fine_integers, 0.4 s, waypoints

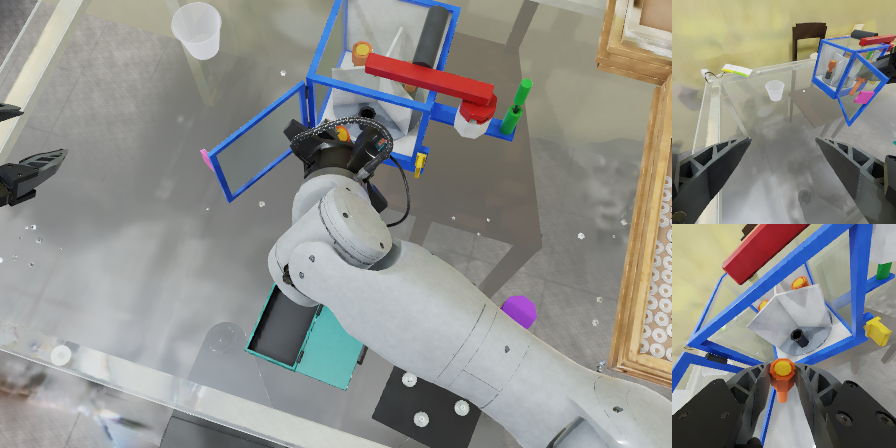R 483 71 101, 77 19 -62, -22 -82 -53, 26. L 355 404 154, 75 -32 -58, -40 -92 -1, 79. Camera 123 -42 834, 32 10 -94, 30 -95 0
48300,7061,10107,-24298,6127,-10806,2593,35452,40353,15423,25841,-5454,13385,7872

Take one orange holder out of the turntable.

46184,6935,10187,-22823,8936,-8048,0,35452,40353,15423,25841,-5454,13385,7880
